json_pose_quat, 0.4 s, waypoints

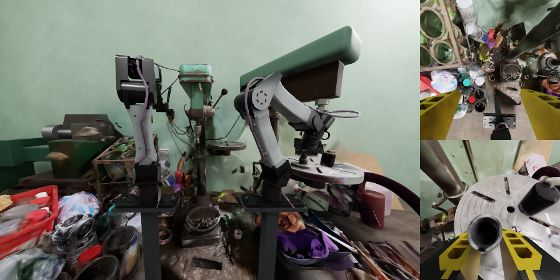R 178 -466 516, 69 -38 -61, -50 -86 -3, 25. L 276 272 680, 46 2 -89, 3 -100 -1, 94. Camera -416 2 655, 99 0 -12, 0 -100 0
{"right": {"position": [0.178, -0.466, 0.516], "rotation": [0.103, 0.864, -0.241, 0.430], "gripper": 0.025}, "left": {"position": [0.276, 0.272, 0.680], "rotation": [0.008, -0.971, -0.013, -0.237], "gripper": 0.094}}

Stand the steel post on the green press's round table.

{"right": {"position": [0.185, -0.471, 0.547], "rotation": [0.114, 0.851, -0.225, 0.461], "gripper": 0.000}}
